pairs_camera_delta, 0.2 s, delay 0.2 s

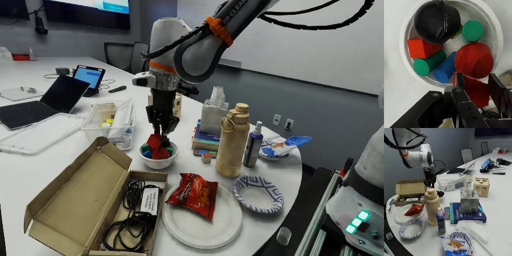R -107 25 630, -14 88 46, 75 39 -52, 32. Camera 444, 8 -90 -44

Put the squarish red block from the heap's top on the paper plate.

position x=+13 y=-4 z=-21 rotation rx=-3.0 ry=+5.0 rz=-3.2 grip=-32
